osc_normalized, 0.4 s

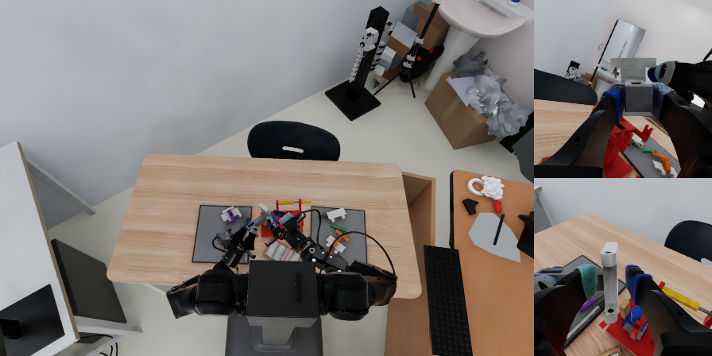R 280 22 245, 75 64 -19, 64 -77 -3, 23. L 254 94 211, 73 -54 42, -68 -59 43, 20. Camera -111 17 1246, 47 2 -88, 2 -100 -2

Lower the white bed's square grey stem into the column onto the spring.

[0.003, 0.004, -0.003, -0.003, -0.005, 0.001, 0.49, -0.001, 0.000, -0.002, 0.000, 0.000, 0.000, 1.00]
